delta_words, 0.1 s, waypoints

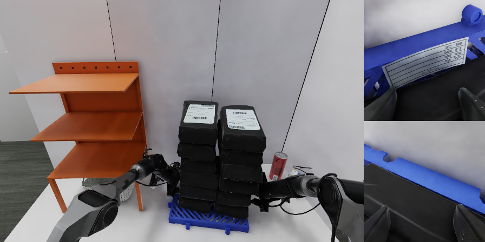R 274 607 544, -40 74 54, -16 52 -84, 59. L -6 620 601, 47 83 30, 18 -42 89, 58. Camera 683, 0 45 89, 100 1 0

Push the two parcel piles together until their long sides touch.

R left 14 away 4 tipaway 0 open 1 L right 10 down 1 near 4 tipaway 0 open 1
